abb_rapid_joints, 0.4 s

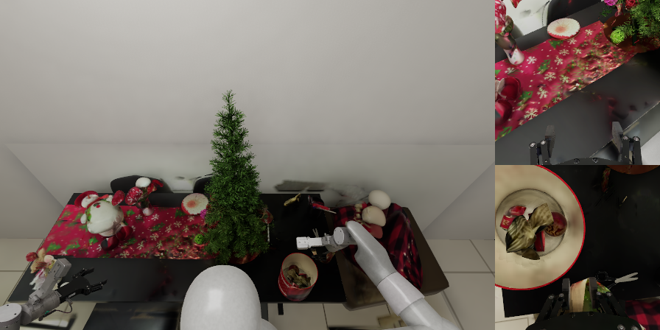R joints -54 100 48 -105 21 14 66, 397 -328 203, 19 25 -95, 98 6 21, 23. L joints 81 51 -84 -97 -53 15 -69, 260 524 292, 70 -42 -57, -52 -85 -1, 71. Camera -73 -36 1238, 69 0 -72, 0 -100 0
T_ROB_R: MoveAbsJ [-54.1,99.7,48.2,-105.4,20.7,14.5,65.7], vmax, fine, tool0;
T_ROB_R: g_MoveTo 23.4;
T_ROB_L: MoveAbsJ [81.1,51.4,-83.7,-96.5,-52.6,14.8,-69.2], vmax, fine, tool0;
T_ROB_L: g_MoveTo 70.6;

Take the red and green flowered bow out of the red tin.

T_ROB_R: MoveAbsJ [-68.8,105.8,42.5,-93.4,24.9,4.6,46.2], vmax, fine, tool0;
T_ROB_R: g_MoveTo 0.0;
